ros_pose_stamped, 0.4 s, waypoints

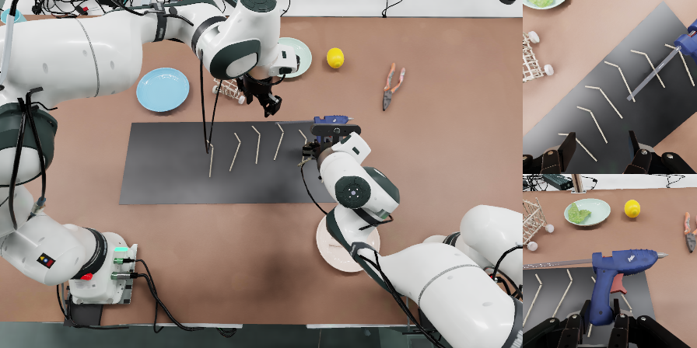R 323 -146 168, 68 0 -73, 0 -100 0, 32. L 397 46 242, -1 0 -100, -66 -76 0, 66. Camera -105 33 1017, 36 0 -93, 1 -100 0
right_pose: {position: {x: 0.3227, y: -0.1456, z: 0.1677}, orientation: {x: 0.930, y: 0.000, z: 0.367, w: 0.001}}
right_gripper: {position: 0.0323}
left_pose: {position: {x: 0.3972, y: 0.0461, z: 0.2424}, orientation: {x: 0.937, y: -0.350, z: -0.003, w: 0.001}}
left_gripper: {position: 0.0656}

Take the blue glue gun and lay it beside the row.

right_pose: {position: {x: 0.3144, y: -0.0682, z: 0.1607}, orientation: {x: 0.906, y: 0.217, z: 0.355, w: -0.086}}
right_gripper: {position: 0.0000}
left_pose: {position: {x: 0.3970, y: 0.0460, z: 0.2425}, orientation: {x: 0.937, y: -0.350, z: -0.003, w: 0.001}}
left_gripper: {position: 0.0659}
